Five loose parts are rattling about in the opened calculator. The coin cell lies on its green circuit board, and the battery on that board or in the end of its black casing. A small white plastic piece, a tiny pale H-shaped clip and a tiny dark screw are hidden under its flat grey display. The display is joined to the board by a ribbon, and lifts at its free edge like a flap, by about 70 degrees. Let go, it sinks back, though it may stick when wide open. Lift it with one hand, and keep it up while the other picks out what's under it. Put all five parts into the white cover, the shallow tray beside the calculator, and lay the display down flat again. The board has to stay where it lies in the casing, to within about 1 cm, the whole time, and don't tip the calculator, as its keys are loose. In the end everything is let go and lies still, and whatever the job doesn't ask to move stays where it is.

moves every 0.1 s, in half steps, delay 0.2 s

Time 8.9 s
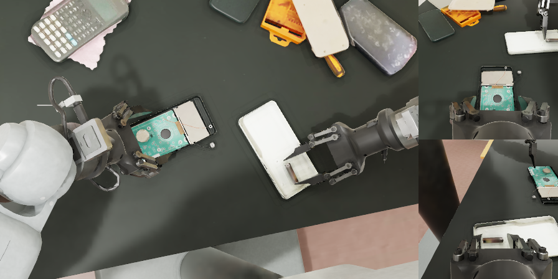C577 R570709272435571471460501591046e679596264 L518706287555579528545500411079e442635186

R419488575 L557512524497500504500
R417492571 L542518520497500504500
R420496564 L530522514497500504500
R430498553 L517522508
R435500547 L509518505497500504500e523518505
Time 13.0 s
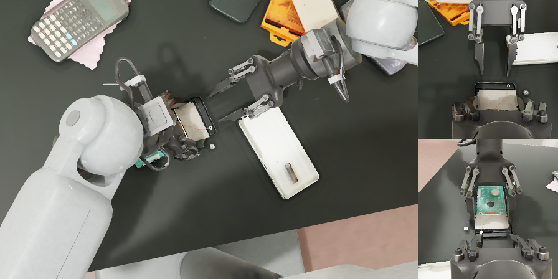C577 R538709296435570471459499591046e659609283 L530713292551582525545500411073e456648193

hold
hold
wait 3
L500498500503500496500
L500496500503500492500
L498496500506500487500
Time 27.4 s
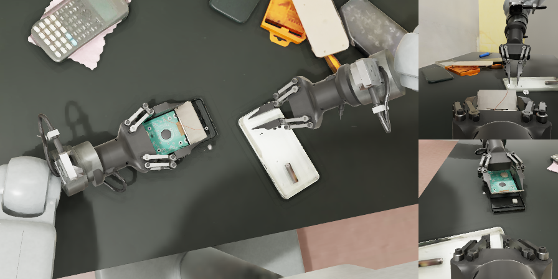C577 R550710292432570479469498595020e669605275 L529708291588519543544499410073e465649181

R417502515498496500500 L503500496
R426504512
R440506510
R451510505
R467512503498498500500
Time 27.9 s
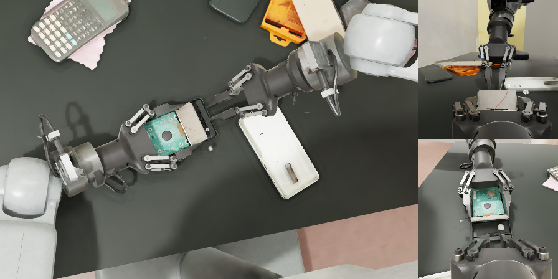C577 R533711294433570477467499594020e659611282 L529708290588519543544499410073e465649181

R480514501
R492512501
R498512498
R501510496
R503508496
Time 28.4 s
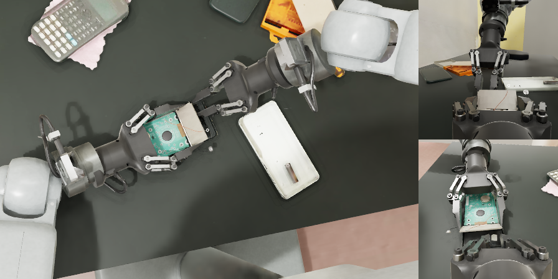C577 R528713295433570476466499594020e654614285 L529708290588519542544499410073e465649181

R503506496
R503506496
R503504496
R502504498
hold
hold
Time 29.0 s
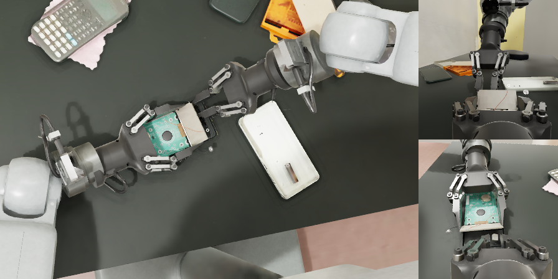C577 R528714295433570476466500594020e653615285 L529708290588519542543499410073e465649181

hold
hold
R500500500500500500488
R500500500500500500488
R500500500500500500491
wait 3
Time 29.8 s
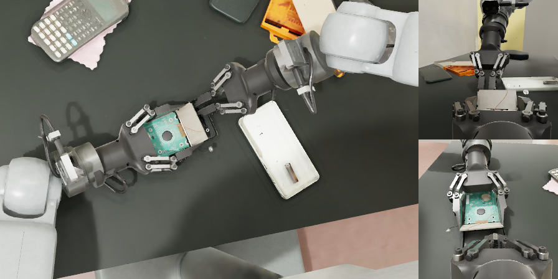C577 R528714295433570476466500594011e654614284 L529708290588519542543499410073e465649181

R500494500
R500488500
R516480498
R533474498
R564476493
R585478484
R598488477
R599496473
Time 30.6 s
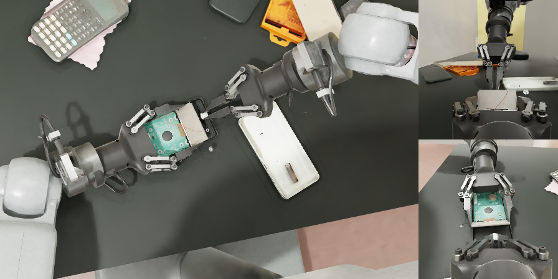C577 R538709292433570476466499594011e662609280 L529708290588519542543499410073e465649181

R589504472
R580508475
R568510477
R559512480
R544514486
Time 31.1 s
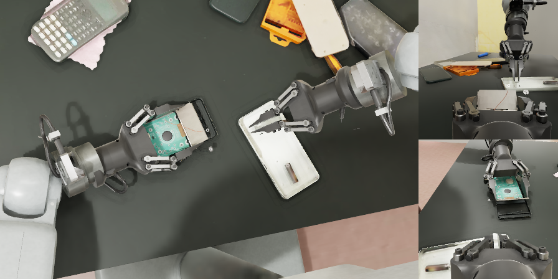C577 R558709286433570476466499594011e673602271 L529708290588519542543499410073e465649181

R534516489
R521516495
R512516498
R506508501
hold
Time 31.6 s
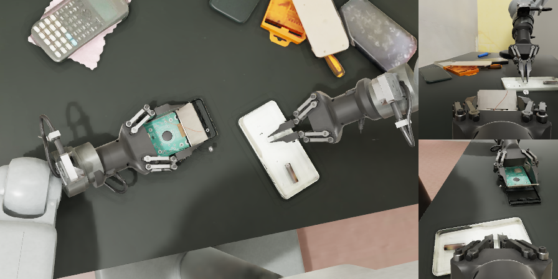C577 R565713284433570476466500594011e676600267 L529708290588519542543499410073e465649181

hold
hold
R498492502500500500510 L502498500499502504500
R495486503500500500510 L502498500497502508500
R486476512500498502507 L502498502494500515500
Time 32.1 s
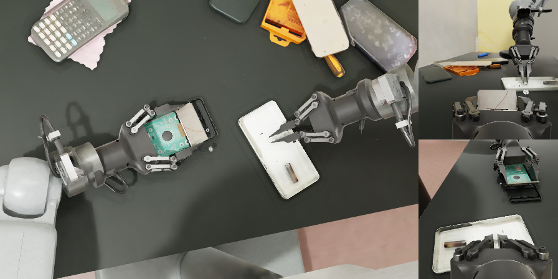C577 R565713284433570476466500594012e676600268 L529708290589521542543499410073e465649180

R479470523 L504502501491500523500
R465472535502498500500 L508498503488500529500
R454474540502496500500 L508498503485502532500
R448478541 L508496503487502535500
R448484541502496502500 L507498505487502535500
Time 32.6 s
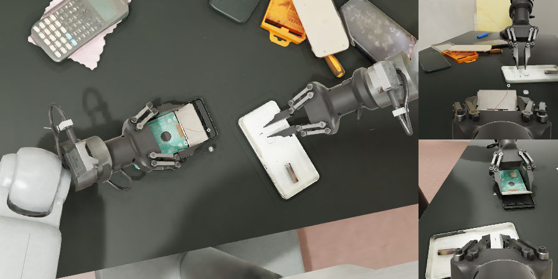C577 R560708288434570474464501593019e674600271 L530710290581544538543498410073e461647180

R453490534 L509496505487502533500
R455492530502496502500 L507498505487502533500
R458496522 L505498505490502529500
R460496523 L505498505490502527500
R466496515 L504500503491500523500
